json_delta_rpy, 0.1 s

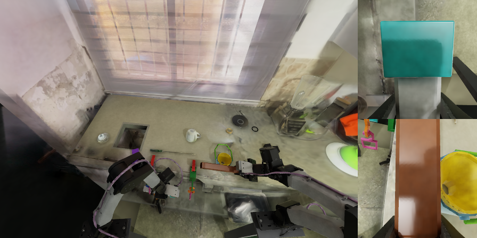R 216 -246 90, 30 66 -69, 95 -14 28, 30. L 184 137 -128, 3 -17 -98, -98 20 -6, 30. Camera -79 64 875, 64 -3 -77, -4 -100 0

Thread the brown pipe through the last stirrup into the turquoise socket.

{"right": {"position": {"x": -17.3, "y": 0.3, "z": -20.0}, "rotation": {"roll": -1.1, "pitch": 3.4, "yaw": 0.1}, "grip": 0.21}, "left": {"grip": 0.21}}
